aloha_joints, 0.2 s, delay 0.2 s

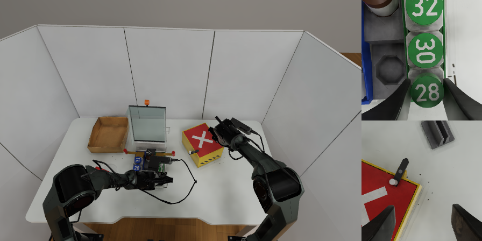R joints 19 98 -73 -27 54 72, 395 -259 196, 37 -24 -90, -62 -78 -5, 59. L joints -52 110 -52 47 28 -89, 278 56 71, 44 -3 -90, -9 -100 -1, 33. Camera -103 -45 923, 65 -1 -76, 1 -100 2
[-0.915, 1.924, -0.915, 0.820, 0.494, -1.555, 0.33, 0.324, 1.718, -1.274, -0.474, 0.942, 1.257, 0.59]

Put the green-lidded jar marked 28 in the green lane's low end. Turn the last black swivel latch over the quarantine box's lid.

[-0.917, 1.924, -0.918, 0.818, 0.500, -1.552, 0.46, 0.324, 1.718, -1.274, -0.474, 0.942, 1.257, 0.60]
